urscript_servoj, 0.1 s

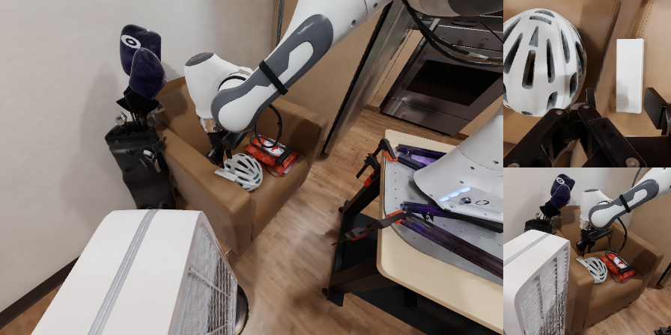R joints 13 53 6 -80 -8 130 22, 681 215 68, -5 -4 -100, -2 100 -4, 50. Camera 390 549 534, 31 -57 -76, -88 -47 0
servoj([0.2339, 0.9318, 0.1039, -1.3915, -0.1339, 2.2695, 0.3837])
rq_move(109)

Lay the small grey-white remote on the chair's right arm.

servoj([0.2347, 0.8946, 0.1087, -1.4655, -0.1248, 2.3409, 0.4061])
rq_move(110)
